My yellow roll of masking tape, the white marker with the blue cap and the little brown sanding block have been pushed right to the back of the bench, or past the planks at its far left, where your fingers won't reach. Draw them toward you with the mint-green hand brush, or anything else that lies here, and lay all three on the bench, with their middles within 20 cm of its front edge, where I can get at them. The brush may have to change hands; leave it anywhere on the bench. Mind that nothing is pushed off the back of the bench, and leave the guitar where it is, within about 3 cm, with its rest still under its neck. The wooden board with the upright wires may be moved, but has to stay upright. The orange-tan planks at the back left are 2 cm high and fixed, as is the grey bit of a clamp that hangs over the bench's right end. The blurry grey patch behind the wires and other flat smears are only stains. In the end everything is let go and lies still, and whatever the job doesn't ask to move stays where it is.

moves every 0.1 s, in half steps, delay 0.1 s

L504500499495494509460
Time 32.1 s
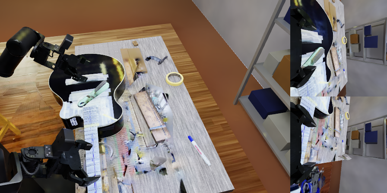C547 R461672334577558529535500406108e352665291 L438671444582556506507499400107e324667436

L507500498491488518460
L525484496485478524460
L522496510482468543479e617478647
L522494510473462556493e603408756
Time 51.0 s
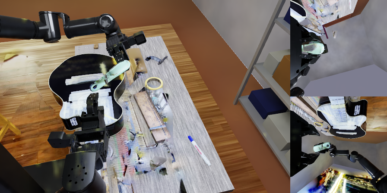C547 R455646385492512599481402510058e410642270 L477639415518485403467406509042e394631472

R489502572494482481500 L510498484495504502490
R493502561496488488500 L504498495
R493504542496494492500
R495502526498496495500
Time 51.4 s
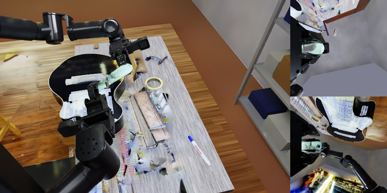C547 R453647397484517597470405511058e419643280 L479639413517482403469406512042e397630469

R498502512
R501500504
hold
hold
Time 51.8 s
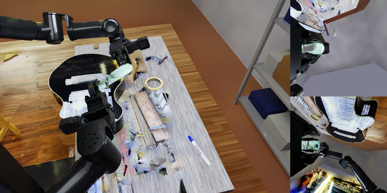C547 R453647398484517597468406512058e420643282 L479639413517482403469406512042e397630469

hold
hold
R499500502500500500460
R500500500500500500460
R500500500500500500460
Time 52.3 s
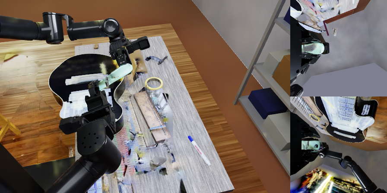C547 R453647398484517597469406511034e420643282 L479639413517483403469406511042e397630469

R500502500500500500467
R500502500500500500467
R500502500500500500467
hold
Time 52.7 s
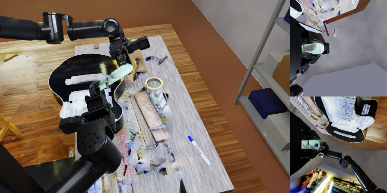C547 R453647398484517597468406511034e420643282 L479639413517483403469406511042e397630469

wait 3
L499498497500500500518
L499498497500500500518
L495504526503498499516
L490516556508496501505
R518498498504508508490 L500538583527484508500
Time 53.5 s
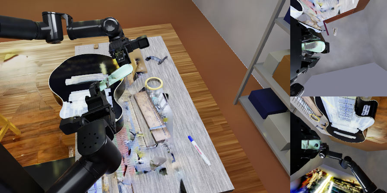C547 R453647398484517597468406512034e419644282 L478639417517483403468406511058e396630471

R536502494507516515490 L510552595541476511500
R564506489513526528490 L519554583545474510500
R582508485517532536490 L526556563549474511500
R591510484517536540490 L528554553549474511500
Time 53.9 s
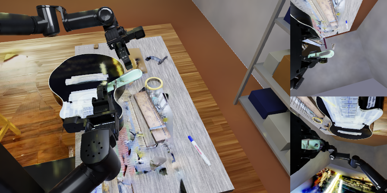C547 R465648397498508600488401507034e416646282 L482651435535518408478406473058e390626478

R588510485517536540490 L527556554549472511500
R586512485518536538490 L525556554547474511500e481494518
R586512485518536538490 L525556554547474511500e484492515
R588510485517536540490 L524562558550474514500
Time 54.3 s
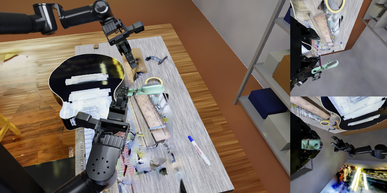C547 R483650394524498597517402494034e412651284 L488663446549551429495421439058e387626481

R588510485518536538490 L526558552548474513500
R586508485518536538490 L526560552548472513500
R585510484520534539490 L525558549549474511500
R585506484521534537490 L522558551549474511500
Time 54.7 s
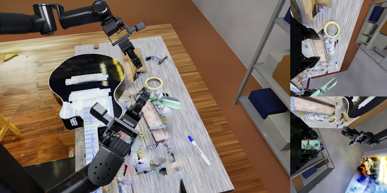C547 R500652391546497589538411477034e409656289 L493673457554574459513444418058e387626481

R587508483518536538490 L523558549548474513500
R586506485518536538490 L523558549548474513500
R586502486519534537490 L527556550548474513500
R586500486519534537490 L524560545541478511500
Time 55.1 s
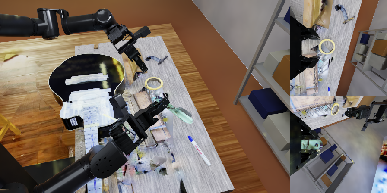C547 R520656387570504572554431452034e409659300 L499687470550587504537483409058e392629475

R589498483519536537490e536484547 L523566536535482510500
R588498485519536537490e547474547 L513556524521488508500
R588498487517534536490 L508540507509494503500
R586496491519534537490 L502520511504496501500
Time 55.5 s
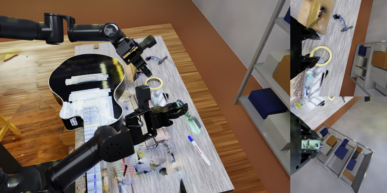C547 R538659384583519553555454430034e416655312 L502697474545587522545499411058e398631468

R591494484519536537490 L499506504
R579504486518532532490e564434547 L500498506
R565514490516528527490e561432533 L499500504
R538522490505516515490 L499500504
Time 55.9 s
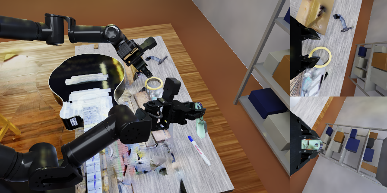C547 R553663381587535536545477414034e426646323 L502698474545587522545499411058e399631467

R513520500502506505490 L499500504
R503516499
R503504499e506494489
R503496499e506494489
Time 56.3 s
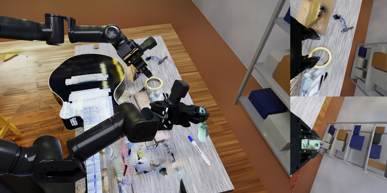C547 R554666381587537534543479412034e428643325 L502698475544587522545500411058e399631467

R504494495
R503494497
R503494499
R503494499
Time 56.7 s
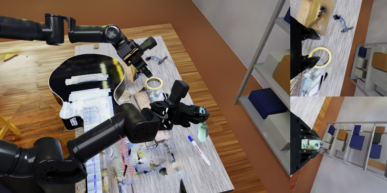C547 R555666381587537534543479412034e429642324 L502698475544587522546500411058e399631467

R501496498
hold
hold
hold
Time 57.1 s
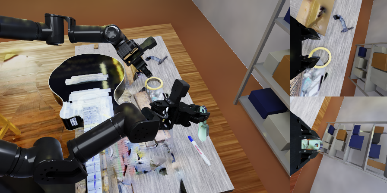C547 R555665381587536534543479412034e429642324 L502698475544587522546500411058e399631467

hold
L504510501500500500479
L505520504500500500479
L508534503500500500486
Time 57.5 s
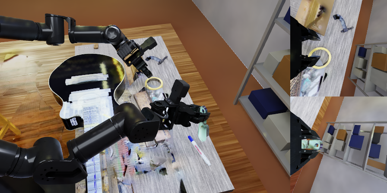C547 R555665381587536534543479412034e429642324 L503699475544587522546500411047e399631466

L511542506
L509542503
L509538505
L507526505
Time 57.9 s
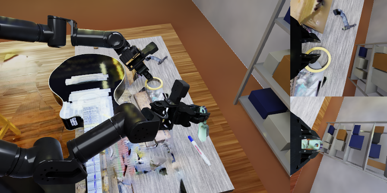C547 R555666381587536534543479412034e429642324 L505708476545587522546499411038e403631462

L503516503
L501504503
hold
hold
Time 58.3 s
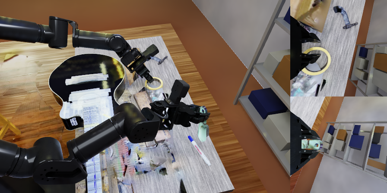C547 R555666381587536534543479412034e429642324 L505710477544587523546500411038e405630459

hold
L501500498500500500462
L501500498500500500462
L500500500500500500474
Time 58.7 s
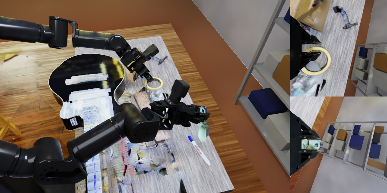C547 R555666381587536534543479412034e429642324 L506710476544587523546500411012e405630459

L500500500500500500488
L500500500500500500488
L500500500500500500488
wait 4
L500480500500502500490
L500460500
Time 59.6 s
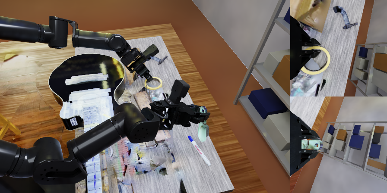C547 R555666381587536534543479412034e429642324 L505710476544587523546500411012e404630461

L489442530501518498490
L477432558501534498490
L460442598503542499490
L454458603503548499490
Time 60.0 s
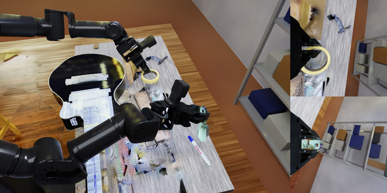C547 R555666381587536534543479412034e429642324 L501698486549586511525498403012e397624472

L445470612504548501490
L443470609504548501490
L436474606502546501490
L425482602502544501490
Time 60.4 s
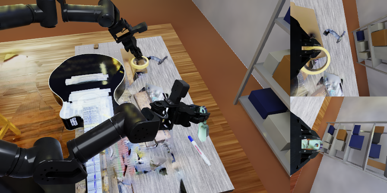C547 R555666381587536534543479412034e429642324 L489692507550586493488499401012e388616484

L410494595504538501490
L403502586504534501490
L394512570502528501490
L385522558501522503490
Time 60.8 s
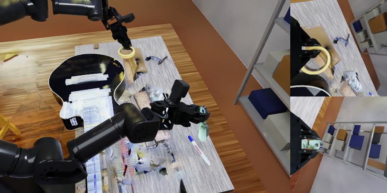C547 R555666381587536534543479412034e429642324 L473690523548586482465500406012e378613491

L377528545501518503490
L379532535499514502490e413506524
L376536530499512502490e417504517
L380534527499512502490
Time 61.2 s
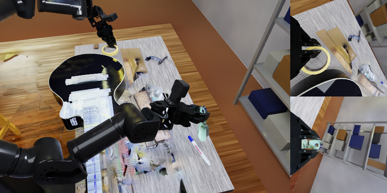C547 R555666381587536534543479412033e429642324 L446696533545586476452501412012e361613496

L398544523499510502490
L421556518499508502490
L454558509501506504490
L480552503
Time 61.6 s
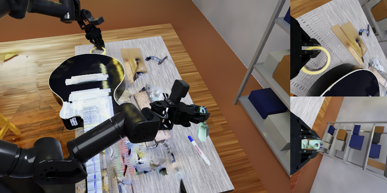C547 R555666381587536534543479412033e429642324 L431705537543587474447500415012e355615497

L497536497
L496524501
L497510503
L497504501
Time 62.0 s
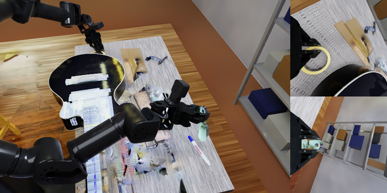C547 R555666381587536534543479412033e429642324 L431710536542587473446500416012e357619495

L496502499
L499502497
hold
hold
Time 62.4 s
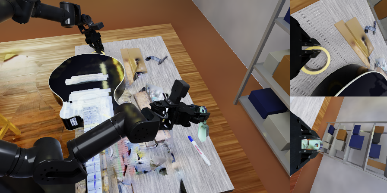C547 R555666381587536534543479412033e429642324 L431710536542587473446500416012e357619495

hold
R500510500 L498502499500502500518
R500520500501498498490 L498500499500502500518
R497536501501498496490 L494474504500500500515
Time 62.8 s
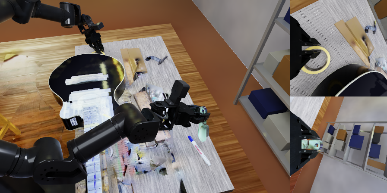C547 R555667381587535534543479412033e429642324 L430710536542587473446500416025e356618496

R497548501501498496490e500502487 L488448509500500500505
R496544499e505496485 L491420512
R499528496499500497490 L496406505
R494504498 L501424503
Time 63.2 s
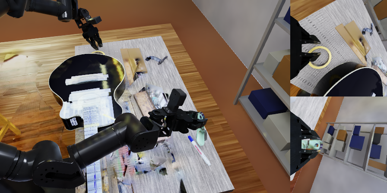C547 R554675380588533535543479412033e428644321 L427697538541587473446499416030e351611498

R483502494 L504450499
R462500482e480528444 L503478497
R446502472e470536425 L504490499
R436506470499498497490 L503496499
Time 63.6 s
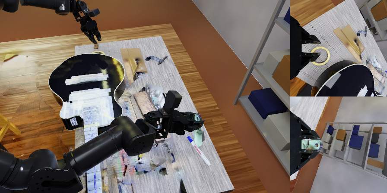C547 R548674377588532535542479412034e425648314 L427691538542587473446500416030e347607499

R433508474 L503496499
R434508470 L502496501
R438504467 L504496501
R438502467
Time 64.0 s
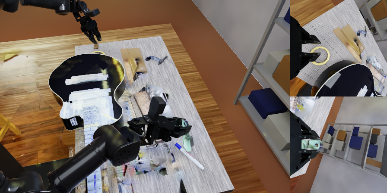C547 R535674371588531535543479412034e416655302 L427691538542587473446500416030e347607499

R438502467
R446502472
R453504477
R469502485
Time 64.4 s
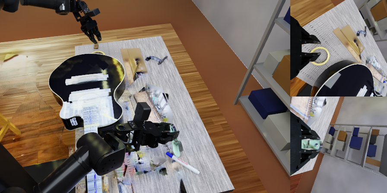C547 R525674366588531536543479412034e409658294 L427690538542587473446500416030e347607499

R481504489
R492500493
R499500496
hold
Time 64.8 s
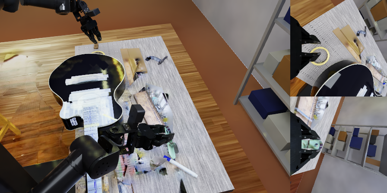C547 R521675365588532536543479412034e405659291 L428690538542587473446500416030e347607499

hold
hold
hold
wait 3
R509474505497496503490
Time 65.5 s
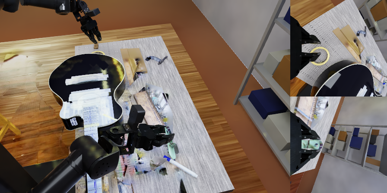C547 R521675364588532535543479412034e407657291 L428690538542587473446500416030e347607499

R518452509492492505490
R516444508480484510490
R503460503468476518490
R488484498463472521490
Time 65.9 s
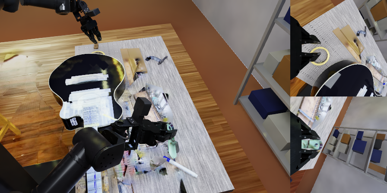C547 R522670365581544539553474419033e414653290 L428690538542587473446500416030e347607499

R481502493462472518490
R474520490460472522490
R472524490460474522490
R475522487461474520490
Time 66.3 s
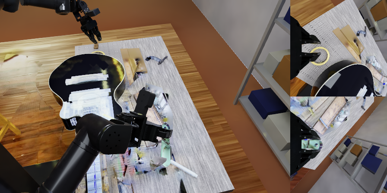C547 R516674364561570538575465443033e427638286 L428690538542587473446500416030e347607499

R475524487460472522490
R476524483460472522490
R476524483460474522490
R475526482458474521490
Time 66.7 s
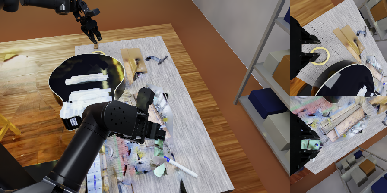C547 R510679362542586529589467467033e435625288 L428690538542587473446500416030e347607499

R476524485458472521490
R476524485460472522490
R478524484461472520490
R476526483459472519490
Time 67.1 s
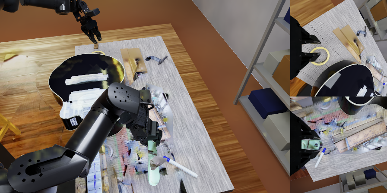C547 R503686359520598507598480497033e442612297 L428690538542587473446500416030e347607499

R475528482458472521490
R482546485463476519490
R488562487469478516490
R490570492479488511490
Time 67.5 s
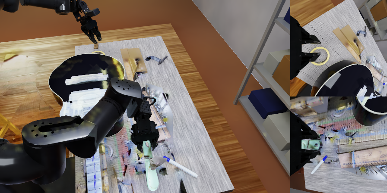C547 R498695356506599484598497519033e445608308 L428690538542587473446500416030e347607499

R497570497490496505490
R498562499
R498554499
R497538497
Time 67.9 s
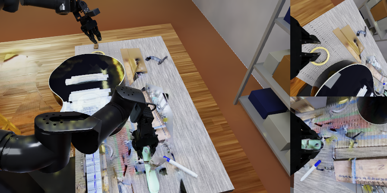C547 R498707357504598481598500521034e444613315 L428690538542587473446500416030e347607499

R495526496
R497514497
R499506497
hold
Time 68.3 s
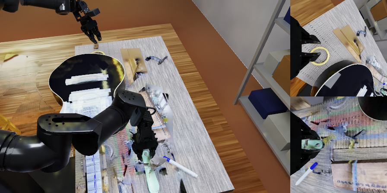C547 R498710357504598480598500521033e444616317 L428690538542587473446500416030e347607499

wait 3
R498502499498500499518
R498500499500500500518
R500474500503508497516
R500448500505518493505
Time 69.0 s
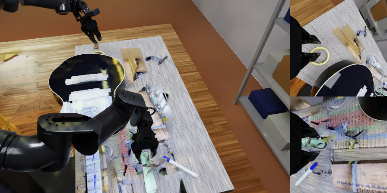C547 R497709356504598480598500518049e444615317 L428690538542587473446500416030e347607499

R514438516510534489500
R519444528514546486500
R522466538516550485500
R520486544516548485500
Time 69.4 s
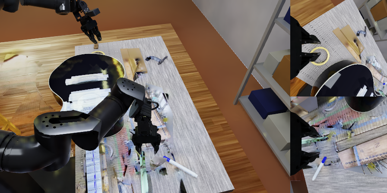C547 R501699359509598485599490493050e444614317 L428690538542587473446500416030e347607499

R518496543516550486500
R520496545517550487500
R518498543517552489500
R516500538517552489500
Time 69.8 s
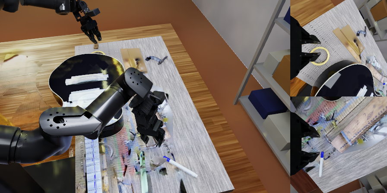C547 R508697368518598491586480453050e441618329 L428690538542587473446500416030e347607499

R514500533519552490500
R512500526519552490500
R528488512518556485500
R535480509518564481500
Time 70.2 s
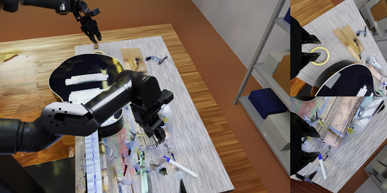C547 R511697372525597495566479427050e440618335 L428690538542587473446500416030e347607499

R530484500519566483500e504514472
R522492493520566486500
R521498478520564486500e488566445
R516500478522556487500
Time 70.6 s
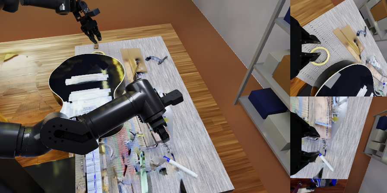C547 R517694371535593493525483405050e439623330 L428690538542587473446500416030e347607499

R516502468517550487500
R516500468517550487500
R516500461516550486500
R516500461516548486500
